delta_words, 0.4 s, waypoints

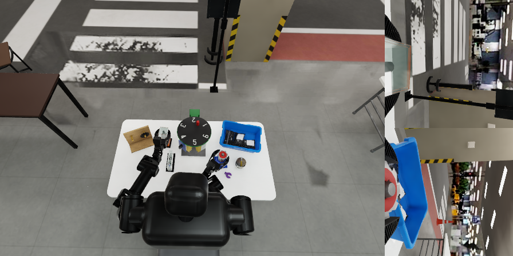R 240 1325 569, 64 0 76, 76 1 -64, 72. L -195 1296 737, 12 18 98, 99 -1 -12, 62. Camera 1473, 1 86 51, 100 -1 0

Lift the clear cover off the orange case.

R left 1 down 8 away 1 tipaway 0 close 12 L right 1 up 30 near 1 tipaway 0 close 7
